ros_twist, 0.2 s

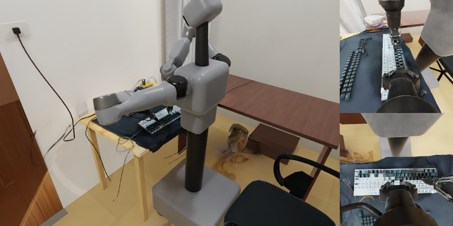R 236 -23 46, 0 0 -100, 5 100 0, 20. L 240 93 35, -12 -64 -76, -98 19 0, 0. Camera -585 946 831, 55 -65 -53, -76 -65 0

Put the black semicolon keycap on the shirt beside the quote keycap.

right_twist: {linear: {x: 0.002, y: -0.002, z: -0.035}, angular: {x: 0.00, y: 0.00, z: 0.00}}
right_gripper: {position: 0.019}
left_twist: {linear: {x: 0.000, y: 0.000, z: 0.000}, angular: {x: 0.00, y: 0.00, z: 0.00}}
left_gripper: {position: 0.000}
